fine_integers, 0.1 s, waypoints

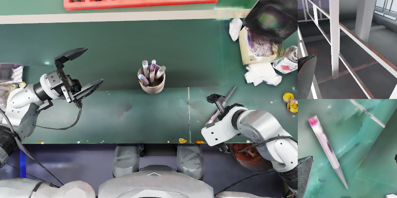R 191 -174 88, 25 26 -93, 78 52 35, 82. L 291 142 222, 47 -88 4, 88 47 -7, 82. Camera 156 -9 701, 12 4 -99, -1 -100 -4
19140,-17377,8819,13982,26485,5275,8220,29073,14248,22168,7774,13973,-9069,8157

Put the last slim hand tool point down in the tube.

17891,-17429,7246,11840,27732,3917,8220,29064,14245,22171,7791,13997,-9037,8219
